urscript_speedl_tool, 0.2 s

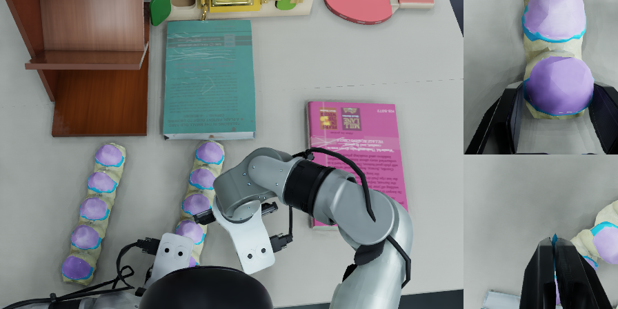R 40 791 248, 2 100 3, -92 3 -40, 3. L -42 842 196, 16 76 63, 97 0 -25, 45. Camera 854, 4 91 42, 100 -5 0

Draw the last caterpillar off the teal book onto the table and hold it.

speedl(in_tool([-0.048, 0.027, -0.050, -0.20, 0.02, 0.69]), a=5) # right
rq_move(255) # right
speedl(in_tool([0.000, 0.000, 0.000, 0.00, 0.00, 0.00]), a=5) # left
rq_move(132) # left
